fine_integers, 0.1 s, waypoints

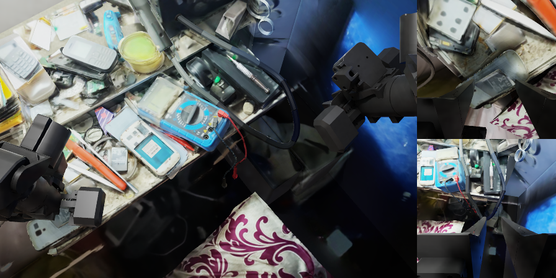R 421 -155 164, 30 47 -83, 83 -56 -1, 21. L 175 284 38, 0 1 -100, 12 -99 -1, 57. Camera 61 -9 785, 38 7 -92, 18 -98 0
42093,-15497,16410,-24419,-12892,-7340,2143,17538,28390,3786,-31308,-1855,12,5683

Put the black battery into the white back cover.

42095,-15575,16378,-24469,-12979,-7275,2183,17535,28428,3207,-31255,-1899,14,5218
